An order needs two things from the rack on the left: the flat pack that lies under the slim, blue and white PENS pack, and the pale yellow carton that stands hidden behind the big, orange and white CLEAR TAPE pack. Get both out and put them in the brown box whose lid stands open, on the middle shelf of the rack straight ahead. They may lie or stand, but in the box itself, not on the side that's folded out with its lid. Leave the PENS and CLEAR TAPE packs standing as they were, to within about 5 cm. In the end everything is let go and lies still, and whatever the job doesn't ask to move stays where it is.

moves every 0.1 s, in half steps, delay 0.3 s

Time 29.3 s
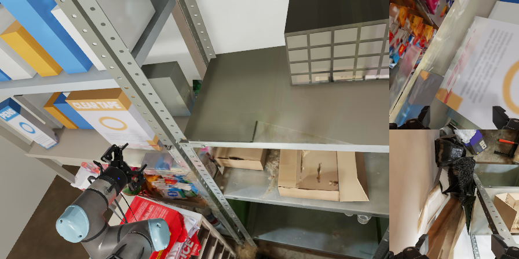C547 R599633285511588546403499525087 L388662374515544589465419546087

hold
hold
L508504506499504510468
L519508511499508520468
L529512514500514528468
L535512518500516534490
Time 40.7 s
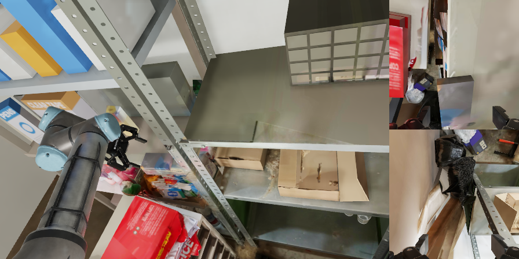C547 R599633285511588546403499525087 L389672377551586502524484596087

hold
hold
hold
hold
hold
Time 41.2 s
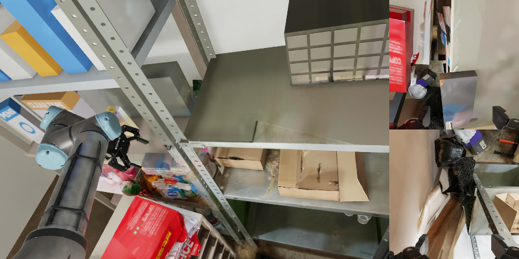C547 R599633285511588546403499525087 L391672376553585499524486596087

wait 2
L504508500498500502500
L510518499494498502500
L514526499490498503500
L518534497488498503500
L518538497490498503500
L518538495490498503500
L518540497494500502500
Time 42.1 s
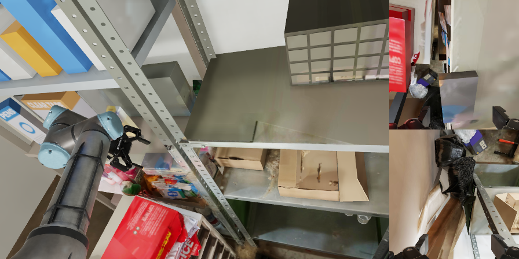C547 R599633285511588546403499525087 L392674376552585497524489596087

L518540497
L516536497
L514530497
L510522497498500500460
L506514500500500500460
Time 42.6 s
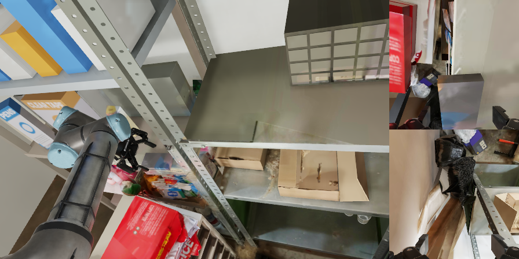C547 R599633285511588546403499525087 L395679376551586494524493597087

L502510500500500500460
L502506500
L500504500500498500460
L500504498500498500460
L500504498498500500460
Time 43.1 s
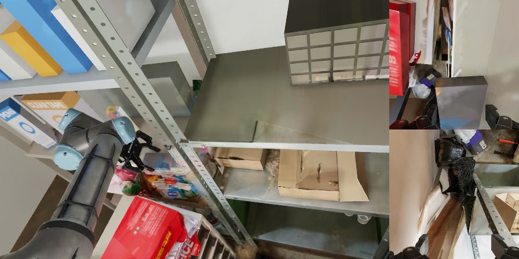C547 R599633285511588546403499525087 L396682376551586493524493597066

L500504498498500500460
L500494496
L500482494
L499476486498494500490
L497468482500488500490
L497470474502476500490
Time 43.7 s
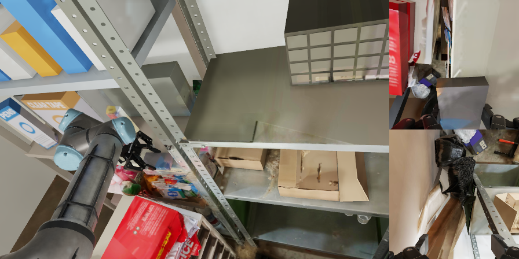C547 R599633285511588546403499525087 L396682376551586493524493597060

L496476466502468500490
L496482462502460500490
L496486460500458500490
L496490458500456500490
L496492458500456500490
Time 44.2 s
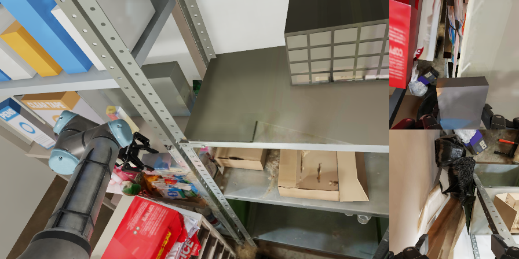C547 R599633285511588546403499525087 L396679373552586497516493599060

L496494466500464500490
L496494468500466500490
L496494470500468500490
L497494472500470500490
L497494472500472500490
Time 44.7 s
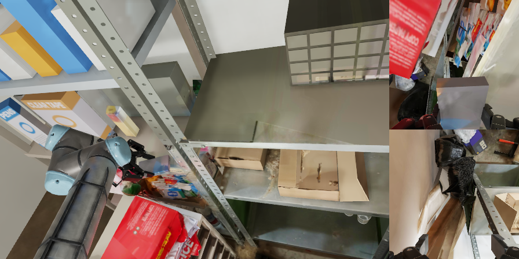C547 R599633285511588546403499525087 L396678367551586508494494600060

L497494474502472500490
L497494476502474500490
L497494478502476500490
L499490474500470500490
L500486472500462500490
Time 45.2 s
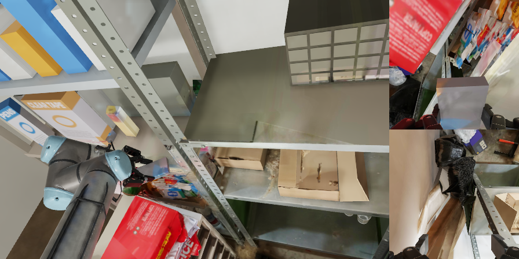C547 R599633285511588546403499525087 L395677363549586516479494598060

L502478470500452500490
L504474470500448500490
L505478476500458500490
L503484484500470500490
L501490490500482500490
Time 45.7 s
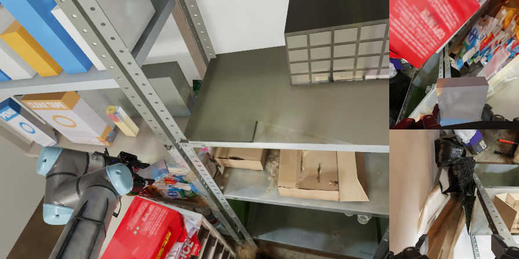C547 R599633285511588546403499525087 L395675359545586525462494592060

L500494496502492500490
L500496498
hold
hold
hold
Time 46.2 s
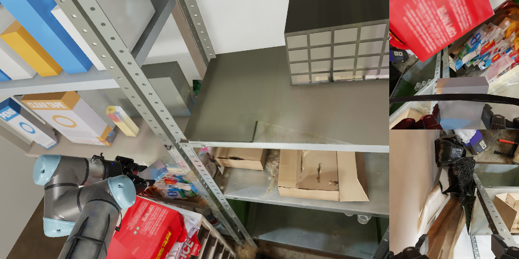C547 R599633285511588546403499525087 L396673357541586531449494586060

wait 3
L515502485498500500490
L551508451498498502490
L593520401498494504490
L624538355500492504490
L633558325500488502490
